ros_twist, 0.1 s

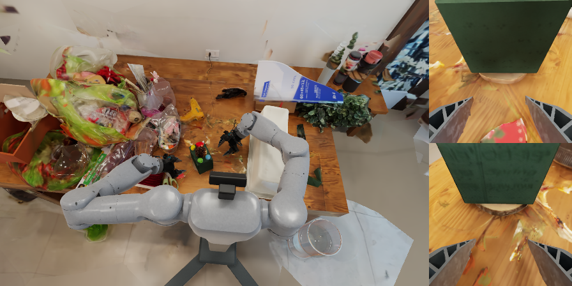R 416 26 56, -33 59 -74, 87 49 0, 59. L 298 232 62, 37 -60 -71, -86 -52 -1, 60. Camera -169 26 1181, 49 3 -87, 8 -100 1

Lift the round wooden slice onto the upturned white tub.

right_twist: {linear: {x: 0.001, y: 0.005, z: 0.005}, angular: {x: 0.08, y: -0.02, z: 0.01}}
right_gripper: {position: 0.058}
left_twist: {linear: {x: 0.002, y: -0.009, z: -0.006}, angular: {x: 0.00, y: 0.00, z: 0.00}}
left_gripper: {position: 0.058}
